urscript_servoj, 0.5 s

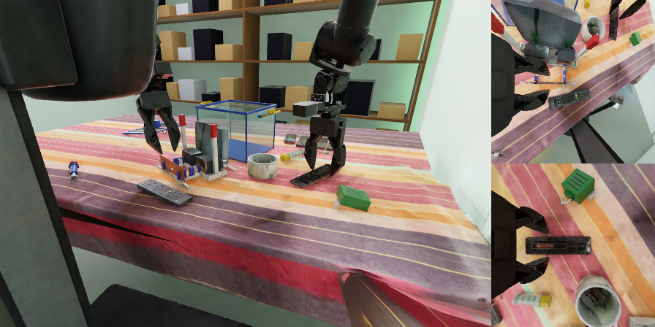R joints 67 -135 -9 -89 8 -18 20, 365 -419 16, 0 0 -100, 55 84 -1, 63. L joints 71 157 38 -124 56 20 -13, 234 15 82, -21 -35 -91, -86 52 0, 36. Camera -361 -415 321, 88 28 -38, 31 -95 0
servoj([1.1707, -2.3577, -0.1643, -1.5499, 0.1319, -0.3158, 0.3550]) # right
rq_move(81) # right
servoj([1.2415, 2.7385, 0.6687, -2.1696, 0.9804, 0.3551, -0.2323]) # left
rq_move(156) # left

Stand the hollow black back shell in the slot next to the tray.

servoj([1.1890, -2.3598, -0.1701, -1.5447, 0.1355, -0.3017, 0.3422]) # right
rq_move(190) # right
